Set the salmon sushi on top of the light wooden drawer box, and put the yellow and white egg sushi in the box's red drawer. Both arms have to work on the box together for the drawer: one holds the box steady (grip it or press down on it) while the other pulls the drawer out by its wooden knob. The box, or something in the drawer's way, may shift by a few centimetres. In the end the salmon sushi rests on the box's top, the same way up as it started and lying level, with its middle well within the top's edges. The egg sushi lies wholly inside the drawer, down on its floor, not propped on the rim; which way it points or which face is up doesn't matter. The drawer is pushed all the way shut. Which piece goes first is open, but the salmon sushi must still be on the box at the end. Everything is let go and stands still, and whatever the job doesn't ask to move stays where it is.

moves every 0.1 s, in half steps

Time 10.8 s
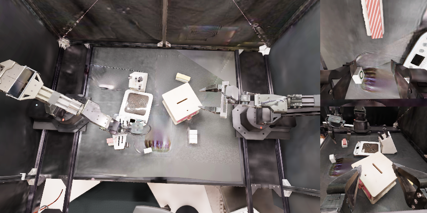C573 R543701321405526514512492599064 L464738283524596485499516599064

R496500492492500494500 L500482500
R491498483485498486500 L498466499
R483490472477498480500 L520444510500498493490
R479484469473500477500 L536432522502498487490
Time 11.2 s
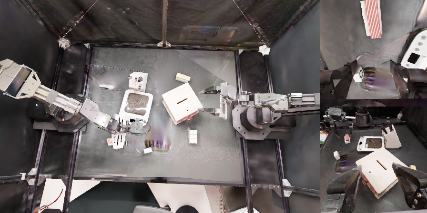C573 R542703318408537510511500599064 L464734284523596487499514599057

R480490467469502474500 L553438540502496487489
R483494467472504471500 L561448549502496487494
R486492479482504481500 L548464536503498490500
R487494480485506481500 L549466535503498490493
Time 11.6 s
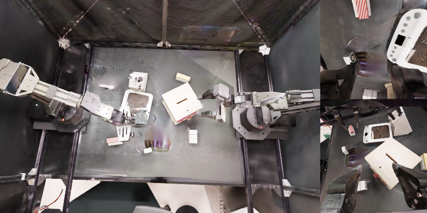C573 R540704313415553504514515598064 L472728292528595489497512599048

R489494479483508477500 L555466540503500490493
R489494482488504483500 L546474535502498491500
R492496481487508480495 L547472538502496491493
R492500481484514475495 L554468541506498489494
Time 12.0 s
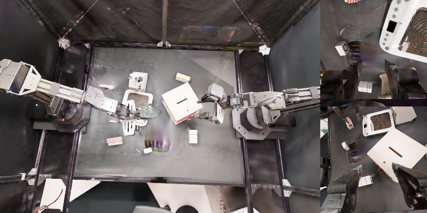C573 R540705309424565503522521595061 L479724299532594492497510599039

R492498484489510482500 L545474534504500491500
R494500485491514483500 L548472539504498491493
R495504486490520477500 L554468541503498490493
R494500488495514484500 L545470534502498491500
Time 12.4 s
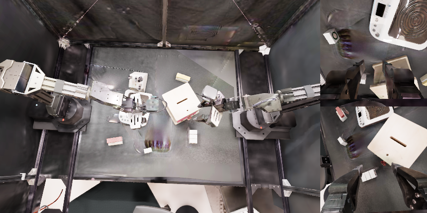C573 R540708306436576504535524591060 L486721306536593495496507600031

R496502489497516485500 L548472536503500490494
R496508489495522481500 L556468542503500490494
R496504492497516485500 L546470535503498490500
R496506495501520486500 L548468539503496490493
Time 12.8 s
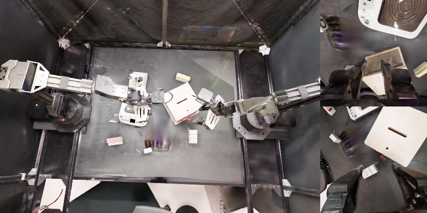C573 R541712304447584509548521585060 L493718313539592497495505600024

R496512495501526483500 L556464542504498488493
R496508495502520487500 L546470535503498490500
R495510496506522489495 L547468541504498491493
R495518496507528488495 L554462544506500489494
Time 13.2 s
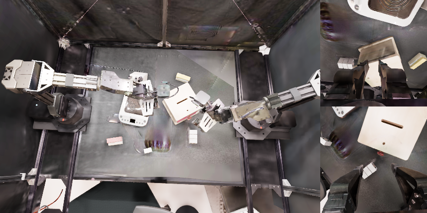C573 R542716303458589517562514577057 L500715319543590500494503600015

R494508495506520492500 L545468537503498490500
R492510497509522494500 L547470541503498490495
R493516500514530495500 L554466541504500488495
R494510498512522497500 L546468535503498490500
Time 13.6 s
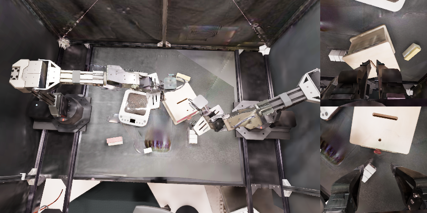C573 R542721302468590528574506567055 L507712327546589502494501600008

R491510498513520500500 L541486529502498491500
R490508500510520503500 L540496520502500491500
R490508500510520503500 L538500519502500491500
R490504500510516503500 L535496517502500491500
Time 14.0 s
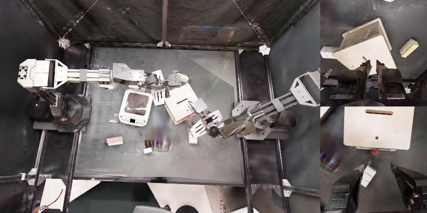C573 R542725302474589537582500557055 L512714331547588504493500600008

R491502498509512504500 L529496512502500491500
R491500498508510506500 L521496506500500493500
R490496500506510505500 L519496502500500493500
R490496500506508505500 L516494502500500493500
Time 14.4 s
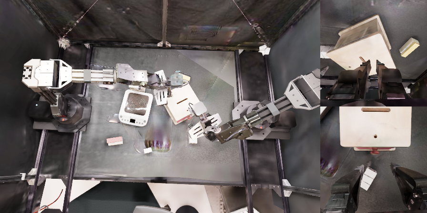C573 R542727302476587543586498552055 L515717332548587504493499600008

R490496500506508505500 L514496501
R490496500505508506500 L513496500
R491494498505506506500 L510498500
R492490501504504505500 L507496500
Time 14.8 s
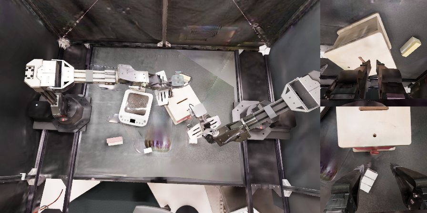C573 R542729302478586546588497548055 L516718332549587504493499600008

R492488501 L506490502
R492486501 L504488501
R490486503 L504488501
R490486503 L504488501
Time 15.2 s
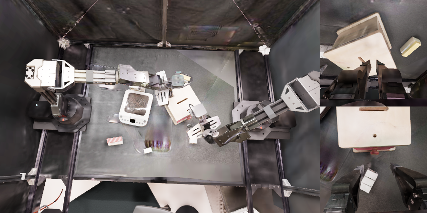C573 R542728302477586547588497548055 L516718332549587504493499600008

R494488501 L503490500
R496492502 L504488501
R497494500 L503490500
R498494499 L503490500
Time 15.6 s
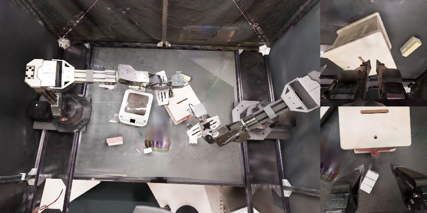C573 R541728302477585547588498547055 L516718332550587504493499600008

R498496499 L503492500
L501492498
L501492498
L502492501
L502492501
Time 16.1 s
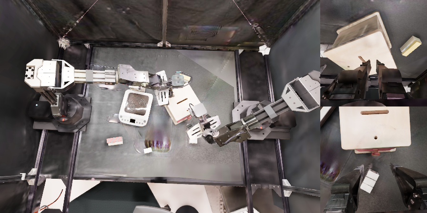C573 R541727302476585547588499547055 L517718332550586504493499600008

L501494498
L502494501
L501496498
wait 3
R494518511 L499516502
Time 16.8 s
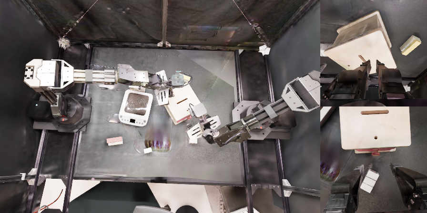C573 R541727302476585547588499547055 L517717332551586504493499600008

R488534519 L498530503
R487546528 L494540501
R493550532 L490544503
R497544530 L492546501500500507500
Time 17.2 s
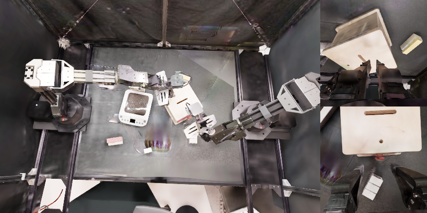C573 R537732304474585546588501548055 L518718332553585504493499600008

R501536526 L492544501500500507500
R503532522 L490542500500500507500
R504528521 L489542502500500507500
R504526518 L490544500500500507500
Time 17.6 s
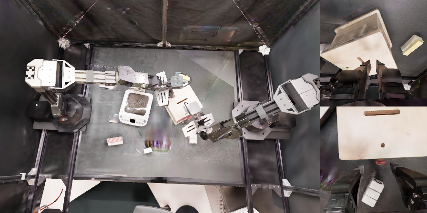C573 R536736306474585546588501548055 L518720332553584504493499600008

R504528518 L492542501500500507500
R507526518 L490542500500500507500
R505524519 L490542500498500509500
R507524518 L489542502498500509500
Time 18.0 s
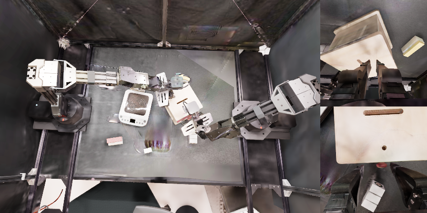C573 R535738307474585546588501548055 L518722332553585504493499600008

R508520516 L490536500500500507500
R509516512 L490532500500500507500
R510512510 L490534500500500507500
R510514510 L490532500500500507500
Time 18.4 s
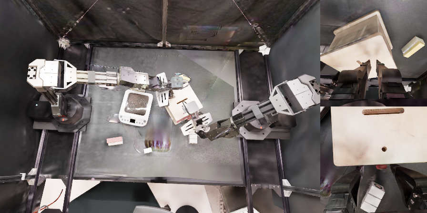C573 R535739308475585546588500548055 L518723332553585504493499600008

R508510509 L490530500500500507500
R507506508 L490524500
L494514498
L497510500
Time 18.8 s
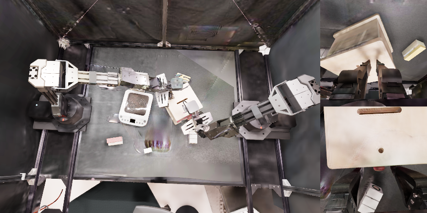C573 R536740309476585547588499547055 L517725332551586504493499600008

L496510499
L494510501
L497508500
L499508502
L496508499
L497508500
L497508500
R498500499500500500460 L497508500
R500500500500502500460 L494510501
R498500499500502500470 L494510501
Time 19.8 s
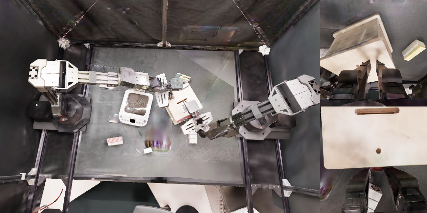C573 R537740309477585547588498547024 L517725332552586504493499600008

R497498498500500500488 L497508500
R497500498499500502488 L497508500
R497498498499500502488 L497508500
R512498474 L497508500
R524498453 L494510501
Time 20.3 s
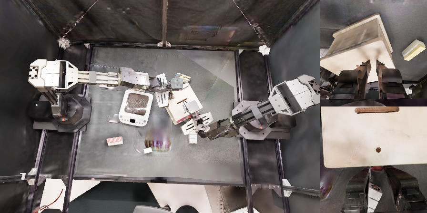C573 R537740308477585547588498547024 L517725332552586504493499600008

R534498433 L496510499
R538500431 L497508500
R528498451 L494510501
R526500462 L496510499
